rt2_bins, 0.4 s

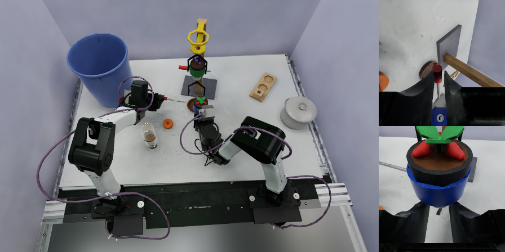R 367 -39 88, 99 10 -4, 10 -100 -1, 31. L 445 132 103, 73 -23 -64, 62 -17 77, 13. Camera -158 35 957, 47 -2 -88, -5 -100 0

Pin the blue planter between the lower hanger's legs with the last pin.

0 142 140 126 129 127 124 255 133 124 123 127 131 128 255
